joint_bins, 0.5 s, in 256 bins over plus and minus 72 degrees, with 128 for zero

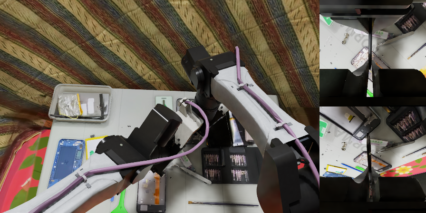R joints 23 117 96 -73 -7 68, 311 -40 93, -11 9 -99, -71 -70 1, 5. L joints -39 83 53 -24 4 5, 263 9 92, 41 -41 -81, -70 -71 0, 5. Camera 38 22 784, 46 1 -89, 4 -100 1

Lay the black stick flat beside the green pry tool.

128 128 128 128 128 127 0 128 128 128 128 128 128 0
